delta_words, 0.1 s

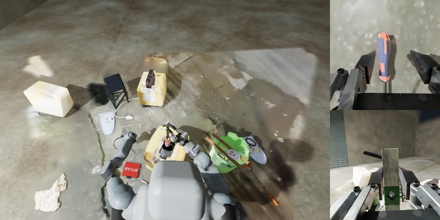R 19 825 513, -69 -20 70, 71 0 70, 26. L -397 1380 688, -32 88 34, 73 0 68, 56. Camera 1475, 0 79 62, 100 1 0

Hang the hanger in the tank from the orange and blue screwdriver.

R right 0 tipaway 0 close 26 L down 2 tipaway 0 open 1
